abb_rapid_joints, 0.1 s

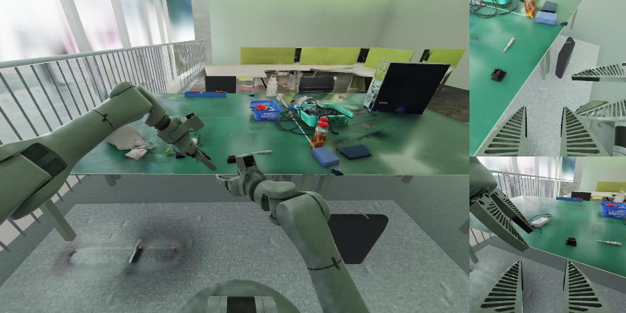R joints -71 0 -24 -127 -2 -61 2, 461 47 153, 82 39 -42, 43 -90 0, 78. L joints 11 42 47 -82 -13 52 -68, 511 123 172, 25 -53 -81, -90 -43 0, 65. Base. Camera -117 25 608, 84 0 -54, 0 -100 1
T_ROB_R: MoveAbsJ [-70.9,0.0,-24.2,-126.7,-1.6,-60.8,2.3], vmax, fine, tool0;
T_ROB_R: g_MoveTo 78.0;
T_ROB_L: MoveAbsJ [11.5,41.8,47.0,-82.4,-12.6,52.0,-67.7], vmax, fine, tool0;
T_ROB_L: g_MoveTo 64.6;
Set_base [0.0,0.0,0.0];

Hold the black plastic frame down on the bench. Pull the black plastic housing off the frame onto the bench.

T_ROB_R: g_MoveTo 77.7;
T_ROB_L: g_MoveTo 64.7;
Set_base [7.6,4.3,-0.7];
